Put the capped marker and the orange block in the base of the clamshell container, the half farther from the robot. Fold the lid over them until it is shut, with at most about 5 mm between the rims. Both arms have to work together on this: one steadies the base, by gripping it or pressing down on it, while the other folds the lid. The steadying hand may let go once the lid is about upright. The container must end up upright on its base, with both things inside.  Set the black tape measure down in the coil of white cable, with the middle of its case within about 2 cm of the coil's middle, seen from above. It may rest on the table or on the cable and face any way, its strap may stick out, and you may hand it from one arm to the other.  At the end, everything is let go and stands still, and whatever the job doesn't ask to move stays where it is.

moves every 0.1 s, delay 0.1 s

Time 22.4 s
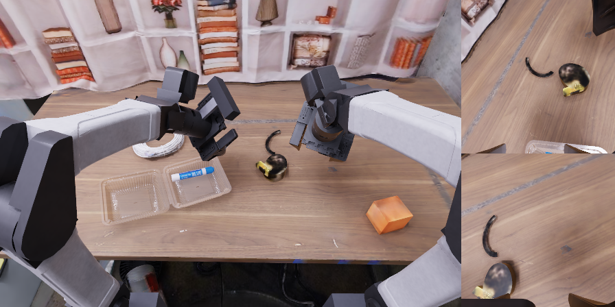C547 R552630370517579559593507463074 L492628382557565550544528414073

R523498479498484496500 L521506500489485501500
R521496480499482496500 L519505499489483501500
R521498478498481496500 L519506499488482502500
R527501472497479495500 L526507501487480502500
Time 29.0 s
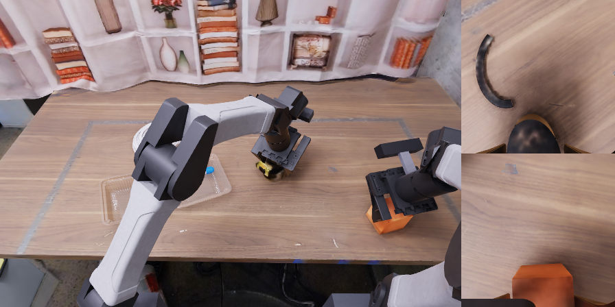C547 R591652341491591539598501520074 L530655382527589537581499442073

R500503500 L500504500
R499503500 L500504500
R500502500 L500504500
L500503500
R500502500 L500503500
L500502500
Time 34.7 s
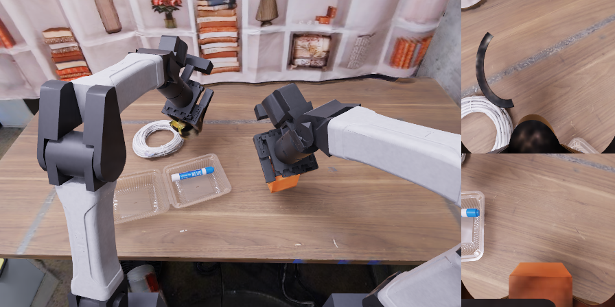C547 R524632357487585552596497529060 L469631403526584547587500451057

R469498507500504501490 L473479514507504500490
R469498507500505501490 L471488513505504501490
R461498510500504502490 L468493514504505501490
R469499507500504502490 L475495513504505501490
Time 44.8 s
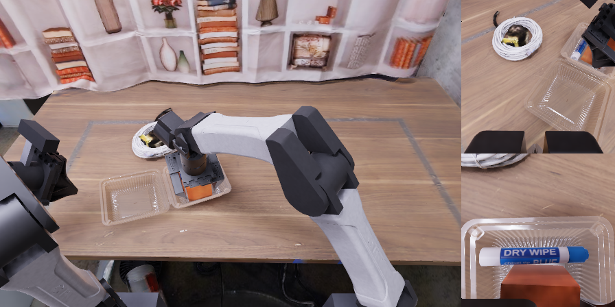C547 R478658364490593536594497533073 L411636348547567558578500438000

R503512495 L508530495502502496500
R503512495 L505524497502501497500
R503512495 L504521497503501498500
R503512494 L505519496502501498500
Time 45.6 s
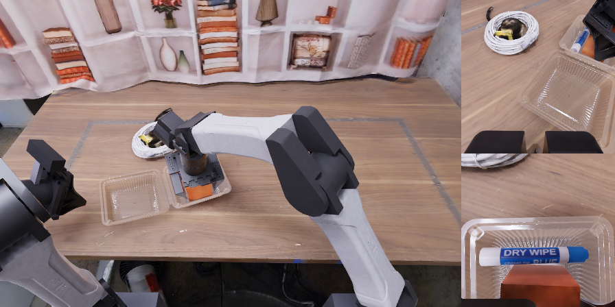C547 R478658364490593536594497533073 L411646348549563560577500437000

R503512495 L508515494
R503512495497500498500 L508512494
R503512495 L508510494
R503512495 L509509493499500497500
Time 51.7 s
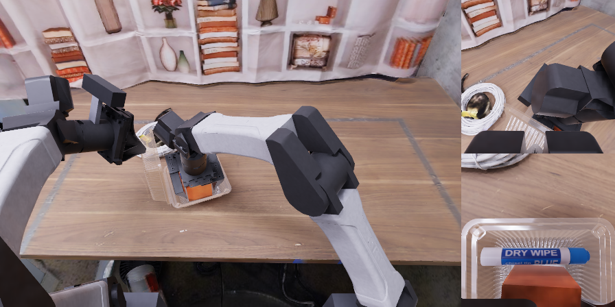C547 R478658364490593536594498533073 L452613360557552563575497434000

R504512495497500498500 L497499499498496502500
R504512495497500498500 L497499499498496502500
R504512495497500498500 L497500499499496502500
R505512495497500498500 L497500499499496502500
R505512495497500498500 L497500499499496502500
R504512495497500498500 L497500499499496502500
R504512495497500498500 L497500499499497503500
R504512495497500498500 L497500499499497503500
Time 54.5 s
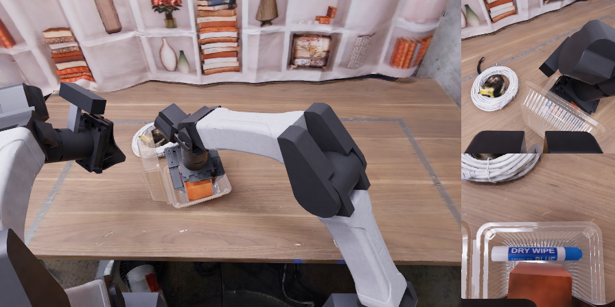C547 R477649365484590541594502533073 L441615356550556566580498440000

R503430500510500514500 L505515502500505499500
R514436497510496512500 L505522502499505499500
R526445495509493510500 L505525504499504500500
R537454493508491507500 L504524506500504501500
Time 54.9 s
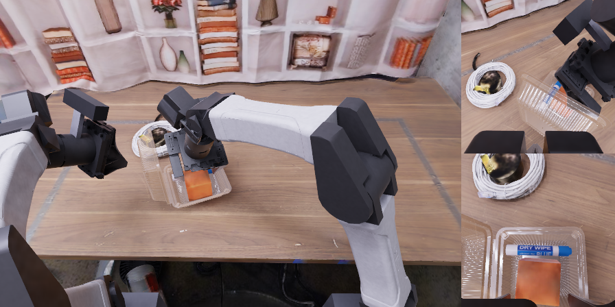C547 R481637363477586545593506536073 L442620354552558563579496439000

R541461494507490505500 L509514510500503503500
R539464494508489505500 L513505513500502503500
R538466492508488505500 L517499516500501504500
R524469494507490506500 L509499514
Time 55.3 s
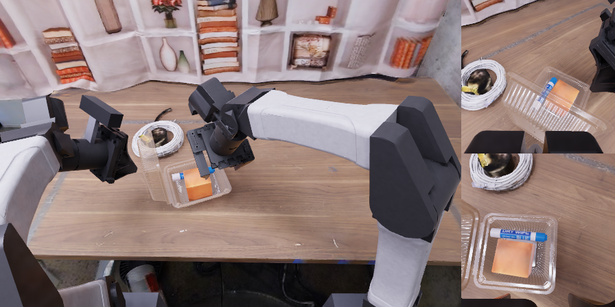C547 R497632360474586545590505544073 L449623356553561559576497435000

R524469495507490506500 L510497515498497503500
R527471494508489506500 L513495517497496503500
R537472490507488505500 L521493520497498504500
R528473493507491505500 L514490520500497503500
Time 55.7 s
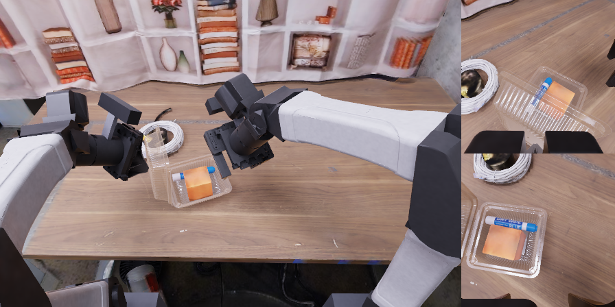C547 R506630358470585544586505550073 L454624357552565555575496434000

R527471493508490505500 L512491521500496504500
R530475490507489503500 L514493522498496504500
R538477486506488503500 L521494524497497505500
R530478490506491503500 L515494520499497504500
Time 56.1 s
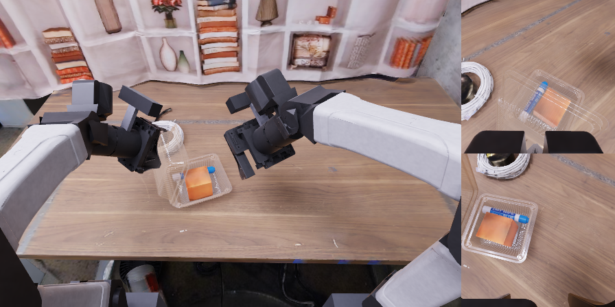C547 R516626357465582545582504556073 L461624360549570552575496434000

R531479486505490502500 L514498519499496504500
R533482482504488501500 L515501520498496504500
R541483478503487500500 L522503523497497505500
R533485481503490500500 L516500520499497503500
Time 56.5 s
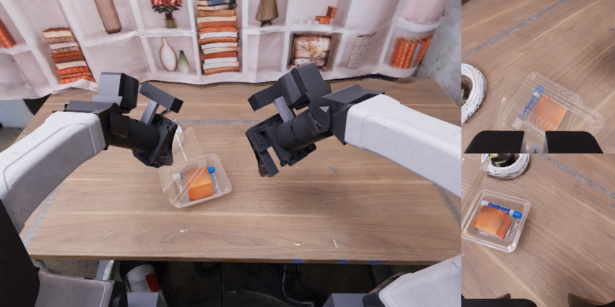C547 R528621356461579546578502562073 L468626362544576548576497435000

R528485481503490500500 L518504522500497504500
R526487479502489500500 L522508524500496505500
R520490480501491501500 L526514525499498506500
R514491483501494501500 L524517523500498506500
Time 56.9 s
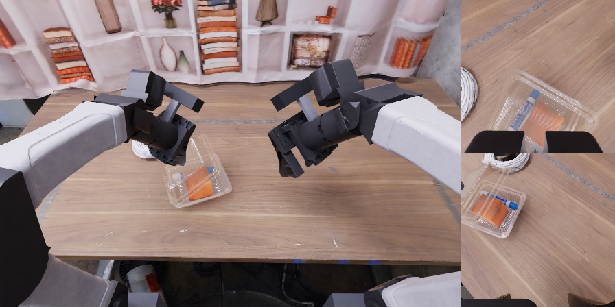C547 R535619354459579545575501567073 L474630365540580544576498435000

R504492485501494501500 L511518520499497505500
R500493486501496501500 L504517518498496503500
R501493487501497501500 L502517517497497502500
R501493488 L503518515497498501500
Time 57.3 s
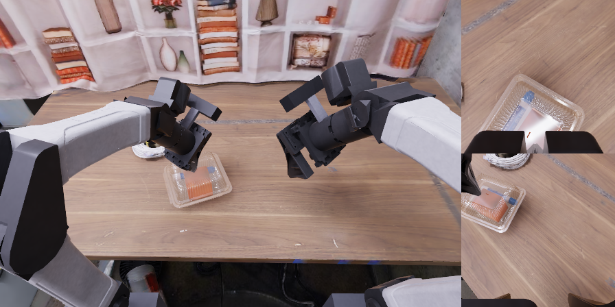C547 R536619354457579544573501569073 L476638365534585539577499436000

R501492488 L503510515
R501492489 L503507512
R501492489 L502507510
R501492489 L502507509
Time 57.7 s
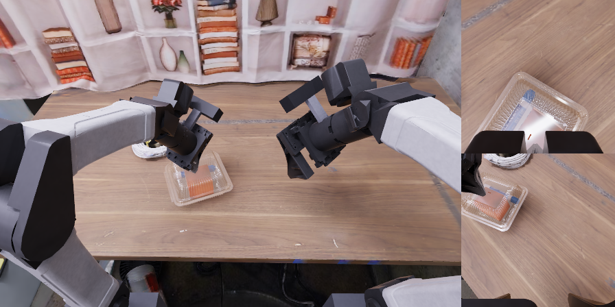C547 R536620354457579544572501569073 L477639367534585539577499436000

R501492489 L502492509504500499500
R501492488 L502478510508500497500
R501493490 L500464506512499496500
R501495493 L499450503516498494500
R500499495 L497446500518498494500
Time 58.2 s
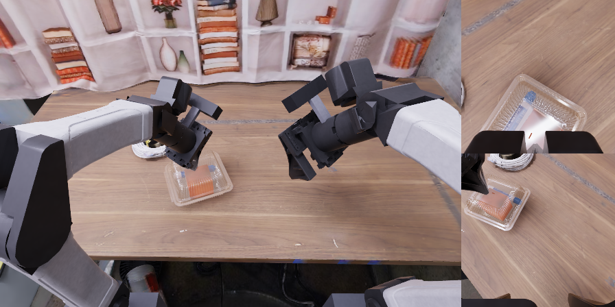C547 R536618352456578544572501570073 L476632367536581546578502437000

R500499496 L491457489510493496500
R500499497 L485471478501488498500
R500499497 L482482471494485499500
R500499497 L479486464491484499500
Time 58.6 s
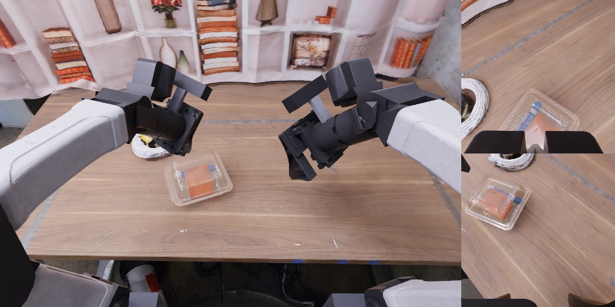C547 R536618352456578544572501570073 L474618364535574558583505444000

R500499497 L479486464492484499500
R500499497 L481484467493486499500
R500499497 L483486472494487500500
R500499497 L488490480494491500500
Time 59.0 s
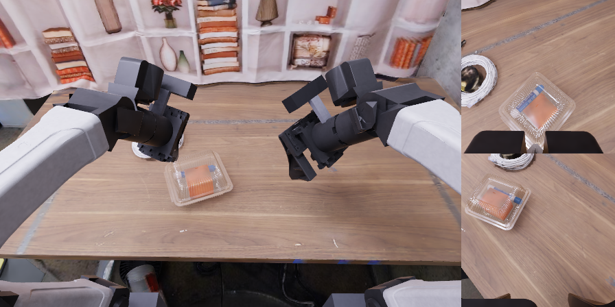C547 R536618351456578544572501570073 L468614354527577558590502456000

R500499497 L490490484496492500500
R500498498 L492488487497493499500
L493487488498494499500
L494486490499495499500
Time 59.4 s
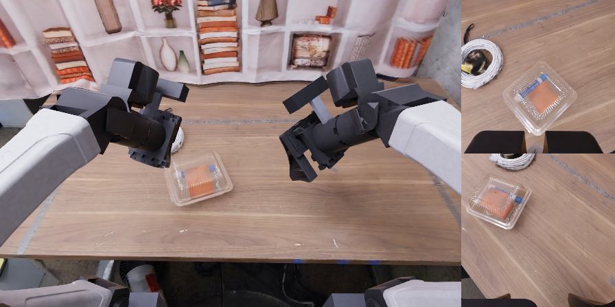C547 R537618351456578544572501570073 L466613349523579556593500463000

L494487492499496499500
L494488492499496499500
L495487492500496499500
L495487493500496499500
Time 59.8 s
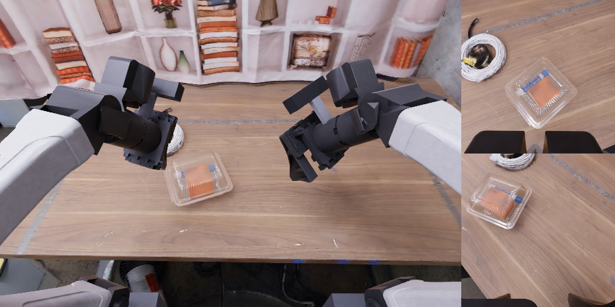C547 R537618351456578544572501570073 L465612347521580556594500465000

L496488495500497499500
L497490498
L498492499
L499492500
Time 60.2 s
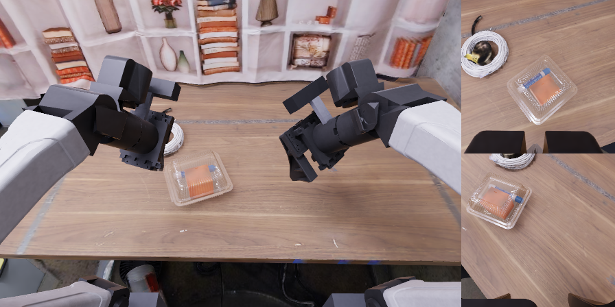C547 R537618351456578544572501570073 L464611346520581556594499467000

L499492500
L499491501
L499491501
L499491501
L499491501
L499491501
L499491501
L499493501
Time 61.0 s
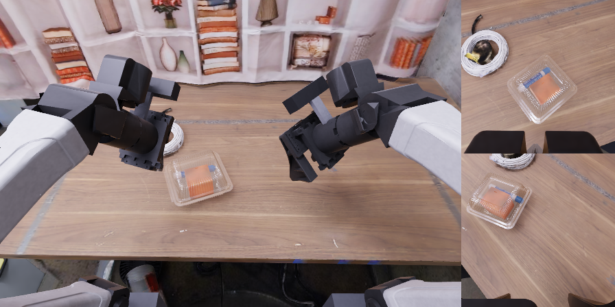C547 R536618351456578544572501570073 L464610346520580556594499467000

L500497500
hold
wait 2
L500500500500500500540
L499500500500500500540
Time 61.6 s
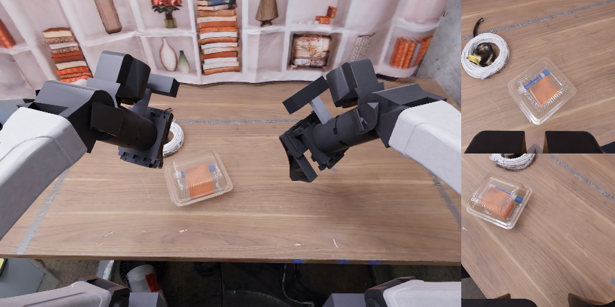C547 R536618351456578544572501570073 L464609346520580556594499467007

L500500500500500500540
L500500500500500500540
L500500500500500500528
L500500500500500500517
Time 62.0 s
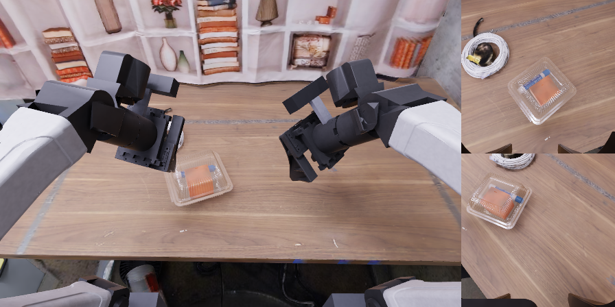C547 R536618351456578544572501570073 L464609346520580556594499467074

hold
hold
hold
hold
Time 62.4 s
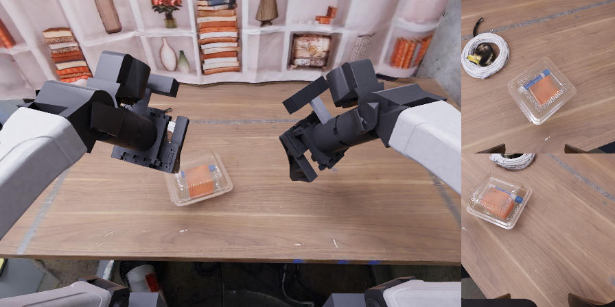C547 R536618351456578544572501570073 L464609346520580556594499467074

hold
hold
hold
hold
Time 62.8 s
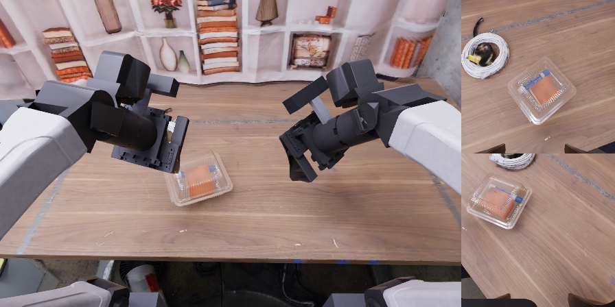C547 R536618351456578544572501570073 L464609346520580556594499467074

hold
hold
hold
hold
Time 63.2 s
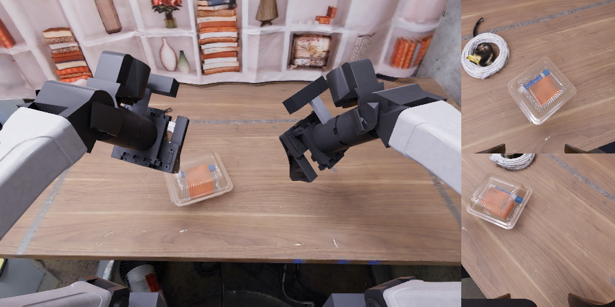C547 R536618351456578544572501570073 L464609346520580556594499467074

done
